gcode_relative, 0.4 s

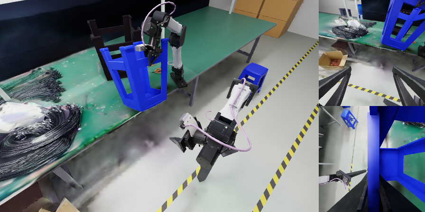R 309 -75 402, 41 44 -80, 41 -87 -27, 12. L 315 340 313, 50 -77 -40, -82 -57 7, 89. Camera 520 689 895, -23 -65 -73, -94 34 -1

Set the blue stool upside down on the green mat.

T1 G91 G1 X16.3 Y-31.2 Z-10.8 A-7.3 B-1.0 C0.4 S0.0
T2 G91 G1 X0.0 Y0.0 Z0.0 A0.0 B0.0 C0.0 S89.6
